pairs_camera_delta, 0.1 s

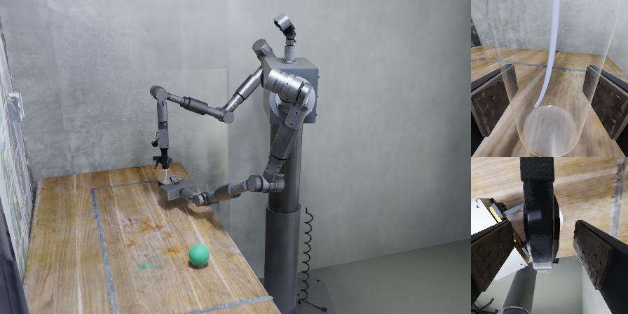R -321 10 2070, -1 94 35, -16 -34 93, 53. L -318 119 2109, -57 -20 80, 82 -20 53, 59. Base. Camera 899, 0 -94 -34

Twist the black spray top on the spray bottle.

R: position x=+1 y=+16 z=+6 grip=-5 | L: position x=+0 y=+0 z=+0 grip=-11 | base forward=+0 left=+0 turn_left=+0.0
